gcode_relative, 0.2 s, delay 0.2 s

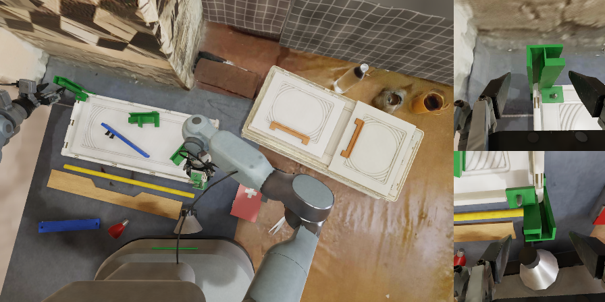R 284 -75 155, -48 10 -87, -22 -97 2, 69. L 642 483 189, 69 -14 -71, -21 -98 -1, 69. Camera 303 -199 1137, 9 2 -100, 0 -100 -2

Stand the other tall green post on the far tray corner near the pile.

T1 G91 G1 X0.0 Y0.0 Z0.0 A0.0 B0.0 C0.0 S69.1
T2 G91 G1 X0.9 Y-0.4 Z-0.8 A0.0 B0.0 C0.0 S68.5
